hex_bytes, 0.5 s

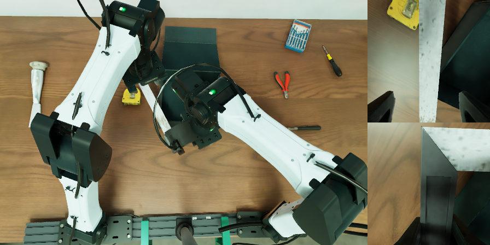R 53 652 181, -8 100 -5, -46 1 89, 23. L -84 604 312, 0 100 -1, 89 1 47, 58. Camera 785, 3 95 32, 100 -4 0

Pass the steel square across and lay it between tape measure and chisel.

8037FA7FD80A8087F9FFF7F88098657F27F68037AA
